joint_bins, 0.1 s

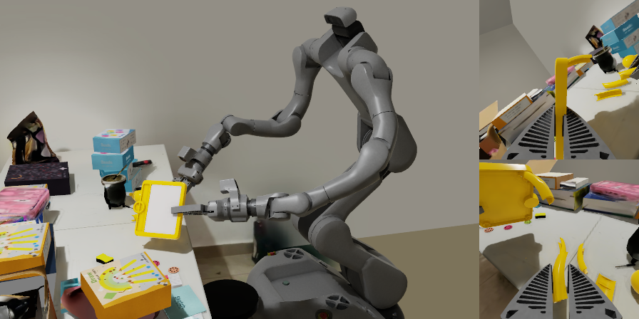R joints -46 -8 -12 -103 -2 -49 20, 650 -68 64, 72 38 -58, 45 -89 -2, 29. L joints 41 45 36 -78 -8 -22 1, 673 168 137, 87 -48 -12, -46 -68 -57, 13. Base. Camera 1014 1696 881, -32 -88 -34, -94 34 0

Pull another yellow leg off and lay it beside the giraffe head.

127 128 128 135 128 136 127 25 130 130 128 138 126 110 122 0 128 128 128
